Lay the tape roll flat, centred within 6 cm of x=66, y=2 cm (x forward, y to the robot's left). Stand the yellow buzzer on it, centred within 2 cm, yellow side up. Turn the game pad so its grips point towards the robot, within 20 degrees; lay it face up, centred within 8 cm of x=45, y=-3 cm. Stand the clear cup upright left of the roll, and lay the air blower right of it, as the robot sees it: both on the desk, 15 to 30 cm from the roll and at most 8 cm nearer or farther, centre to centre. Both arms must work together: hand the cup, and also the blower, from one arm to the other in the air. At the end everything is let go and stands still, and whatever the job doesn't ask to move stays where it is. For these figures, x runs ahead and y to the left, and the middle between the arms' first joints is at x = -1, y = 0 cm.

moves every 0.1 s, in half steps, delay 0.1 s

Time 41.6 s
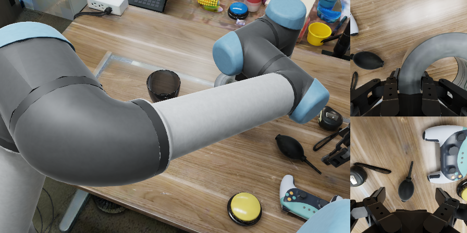C554 R592682360482597518436503423085 L553681393500600501419500559029

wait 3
L503538503
L504618505
L501690502
L495678498
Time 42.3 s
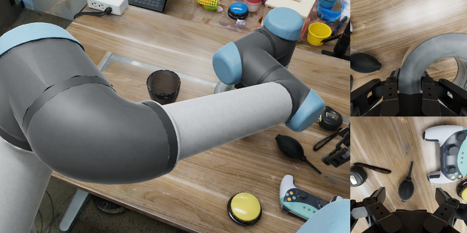C554 R592682360482597518436503423085 L554693394500600500419500559029

L495596498
L497526499
hold
hold
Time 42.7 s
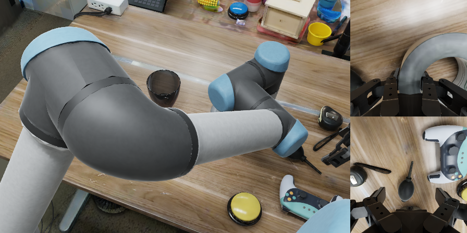C554 R592682360482597518436503423085 L553710393500600500419500559029

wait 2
L501498502500500500540
L501496502500500500540
L501486502500500500540
L498476501500500500540
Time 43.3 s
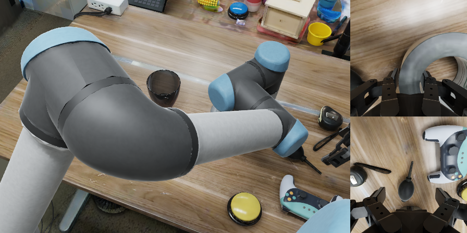C554 R592682360482597518436503423085 L553710393500600500419500559043

L500454500500500500536
L501436502500500500523
L498422484500500500510
L494418466
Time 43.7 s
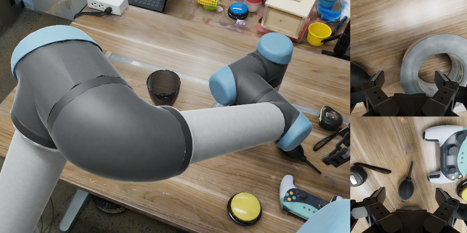C554 R592682360482597518436503423085 L553703393500600500419500559084

L493446469
L497474486
hold
hold
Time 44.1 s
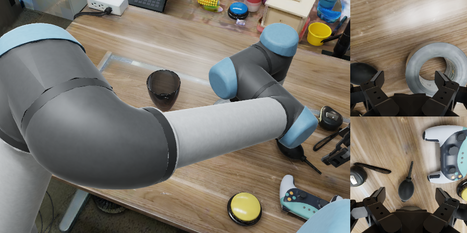C554 R592682360482597518436503423085 L552694389500600500419500559085

hold
L501498485
L504500441
L503502384
L495506334
L481510311
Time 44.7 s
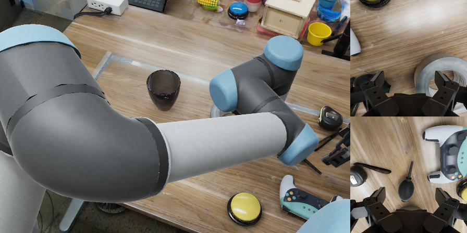C554 R592682360482597518436503423085 L552695376500600500419500559085

L465516309
L453518328
L452518362
L464512413
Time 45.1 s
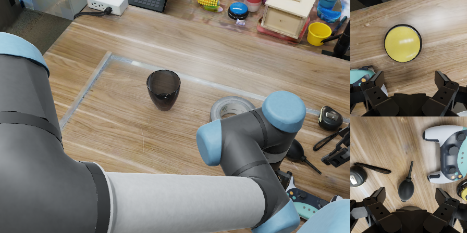C554 R592682360482597518436503423085 L546698343500600500419500559085

L484506461
L497500491
hold
hold
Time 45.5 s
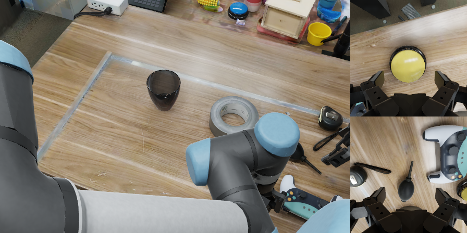C554 R592682360482597518436503423085 L543699335500600500419500559085

hold
L502528499
L503578497
L501598496
L499568496
L499522498
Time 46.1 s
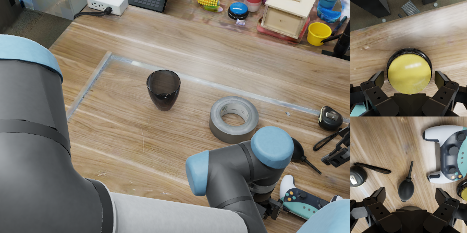C554 R592682360482597518436503423085 L543710335500600500419500559085

L499504498
L499504498
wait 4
L500496500500500500460
L500490500500500500460
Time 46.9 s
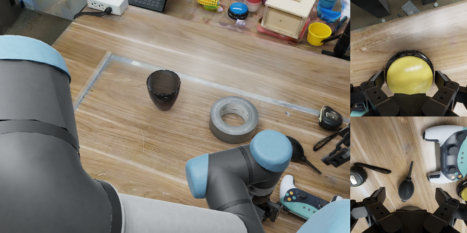C554 R592682360482597518436503423085 L543711334500600500419500559084

L500482500500500500460
L501476502500500500460
L503468501499500498460
L503462501499500498460
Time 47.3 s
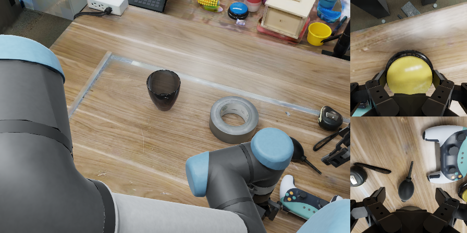C554 R592682360482597518436503423085 L543709334499600500419500559075

L503440501
L501420502
L501436504
L501468502
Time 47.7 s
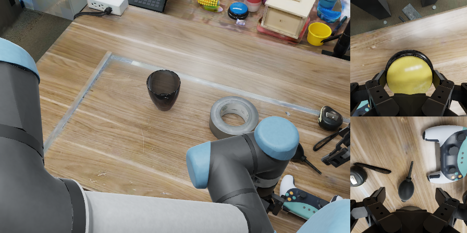C554 R592682360482597518436503423085 L543699334500600500419500559075

L501494502
L501494502
L501494502
L501494502
L501496502
hold
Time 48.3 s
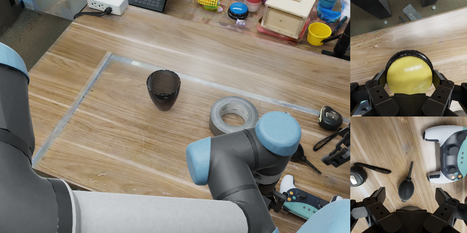C554 R592682360482597518436503423085 L543697334500600500419500559075

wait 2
L506498517
L518490562
L530484623
L530480683
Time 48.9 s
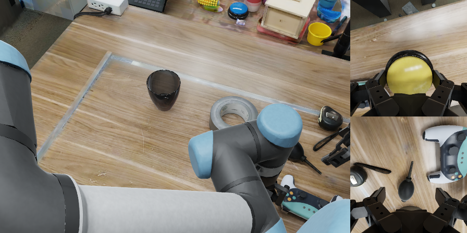C554 R592682360482597518436503423085 L545695341501600500419501559075

L516482722
L494486741
L472492729
L459500693
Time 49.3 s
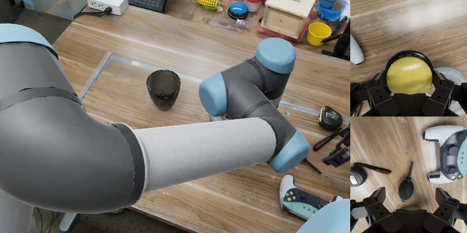C554 R592682360482597518436503423085 L547691380501600500419501559075

L465504626
L481508558
L494508513
L500508500
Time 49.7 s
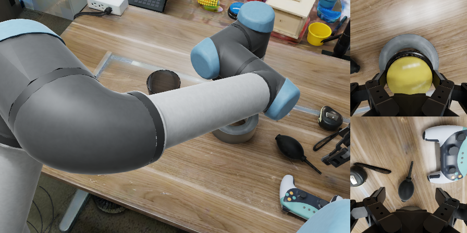C554 R592682360482597518436503423085 L542690401501600500419501559075

L499508498
L499508498
L499506498
L502504499
hold
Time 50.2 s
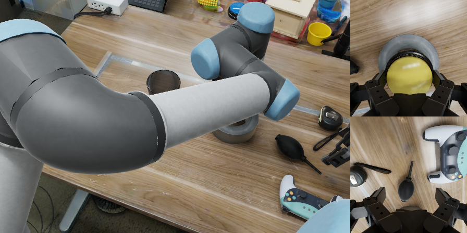C554 R592682360482597518436503423085 L542691401500600500419500559075

hold
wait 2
L501514497
L501540496
L501550496
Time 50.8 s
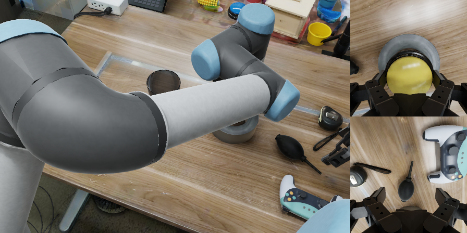C554 R592682360482597518436503423085 L542692401500600500419500559075

L499534498
L499512498
hold
hold
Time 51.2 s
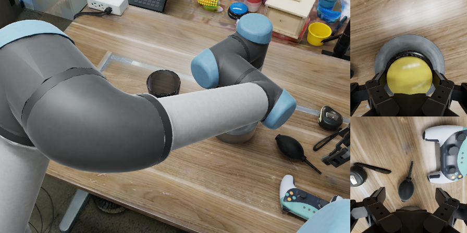C554 R592682360482597518436503423085 L542698401500600500419500559075

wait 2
L500500500500500500514
L500498500500500500510
L500484500500500500510
L500470500500500500509
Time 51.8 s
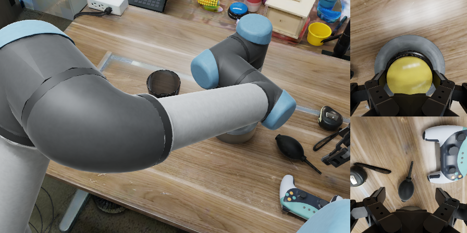C554 R592682360482597518436503423085 L542698400500600500419500559081

L500438500
L503416501
L503386501
L503370501
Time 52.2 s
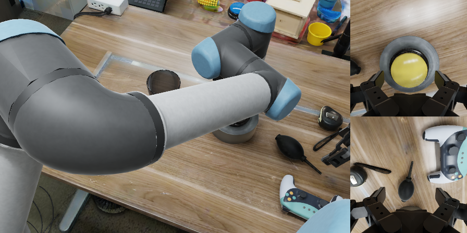C554 R592682360482597518436503423085 L542688400500600499419500559085

L501358502
L501358502
L500360500
L500360500
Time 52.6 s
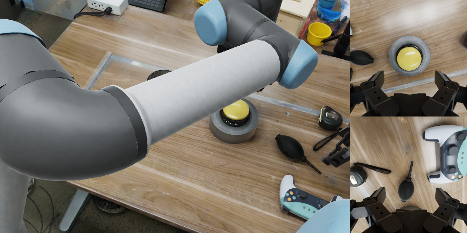C554 R592682360482597518436503423085 L542665400500600499419500559085

L500408500
L500454500
L498492501
L500492500
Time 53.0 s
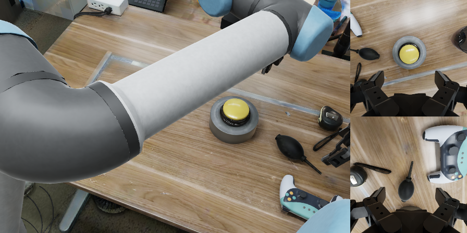C554 R592682360482597518436503423085 L542651400500600499419500559085

L500494500
L500496500
hold
hold
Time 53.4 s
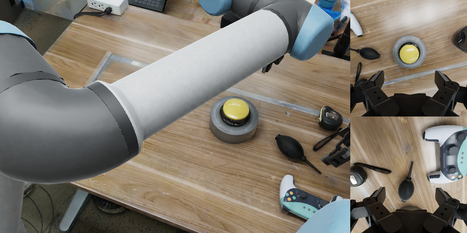C554 R592682360482597518436503423085 L542650400500600500419500559085

hold
R485518469494494494500
R451556399481478477500
R425586334469464462500
R431576340472464463500
R466538412484480480500
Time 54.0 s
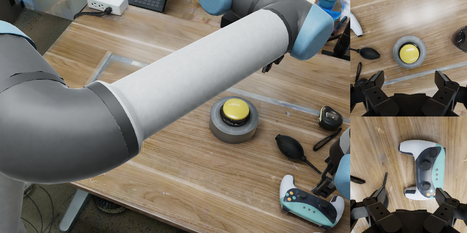C554 R584692341494600504448501414085 L542650400500600500419500559085

R491508476496494495500
hold
hold
hold
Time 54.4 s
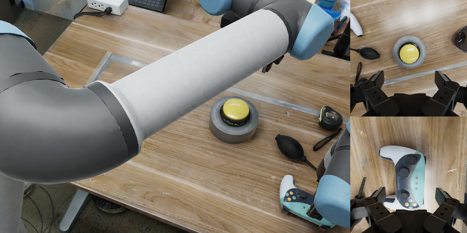C554 R581695334500600500453499412085 L542650400500600500419500559085

hold
R503522503
R503570503
R503612501
R501604496
R499558496
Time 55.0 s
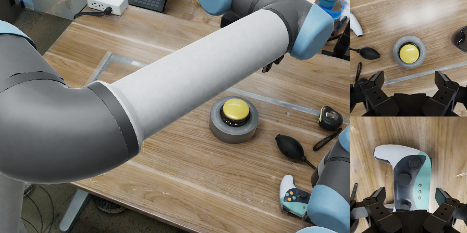C554 R581707335500600500453500412085 L542650400500600500419500559085

R499518498
hold
hold
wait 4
R500498500500500500460
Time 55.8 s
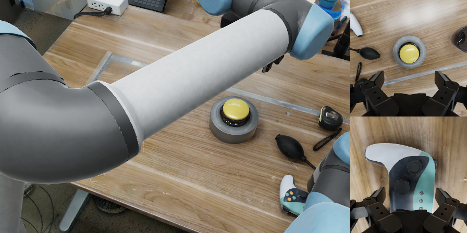C554 R581712334500600500453500412085 L542650400500600500419500559085

R500494500500500500460
R500490500500500500460
R500486500500500500460
R501478502502500499460
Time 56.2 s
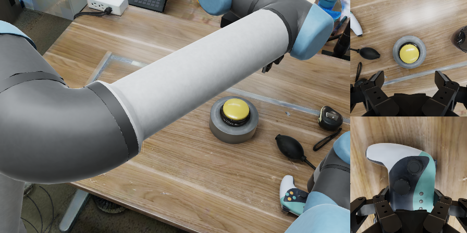C554 R581711334499600499453499412063 L542650400500600500419500559085

R503470501502500499460
R488456509501516497460
R476446515499532498490
R448438527500546500490
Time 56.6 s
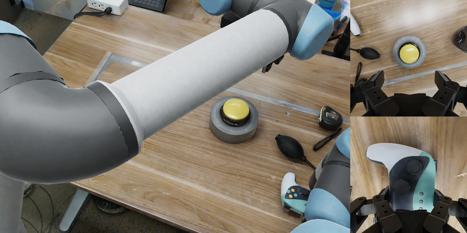C554 R580706334500600499449499414063 L542650400500600500419500559085

R436438534502546499490
R450458527502572499490
R479478514501600497490
R501494502500622500490
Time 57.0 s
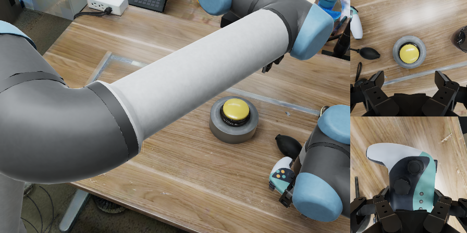C554 R571698339500600500421499439063 L542650400500600500419500559085

R501494502500622500490
R501496502502620499490
R501494502501620497490
R501496502501622497490
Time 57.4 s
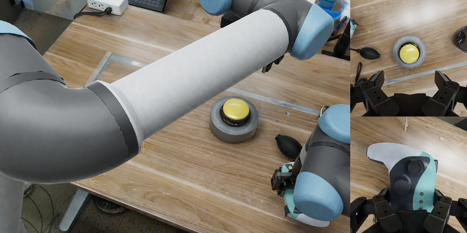C554 R571698339500600499401500511063 L542650400500600500419500559085

R499494503500622500490
R501496502500622500490
R501496502500620500490
R501496502502622499490
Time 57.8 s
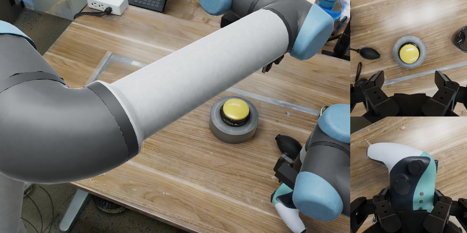C554 R571697339500600499436500577063 L542650400500600500419500559085

R501496502502622499490
R501496502502622499490
R501498502500620500490
R501498502500576500490
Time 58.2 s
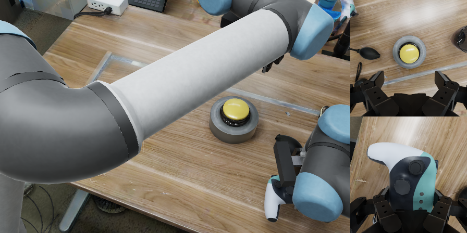C554 R571697339500600500508500600063 L542650400500600500419500559085

R501498502500534500490
hold
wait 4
R483504512
R440524539500502500490
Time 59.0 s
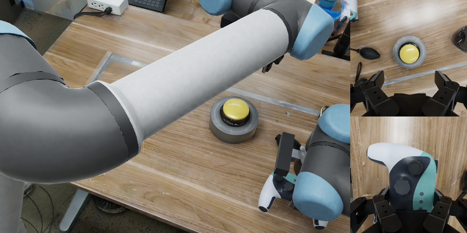C554 R571697340500600500532500595063 L542650400500600500419500559085

R382550568500504500490
R339568578500506500490
R333570567500506500490
R373554542
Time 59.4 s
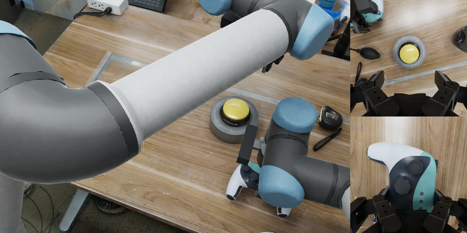C554 R550706350500600500534500594063 L542650400500600500419500559085

R437528519
R482508504
hold
hold
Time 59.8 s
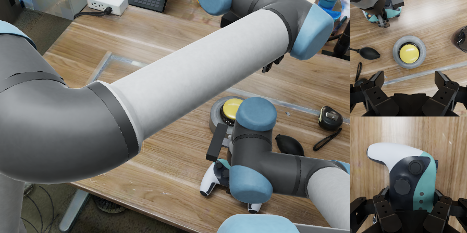C554 R538711354500600500535500594063 L542650400500600500419500559085

hold
R500500500500502500522
R500498500500502500522
R500486500500500500522
R500472500500500500517
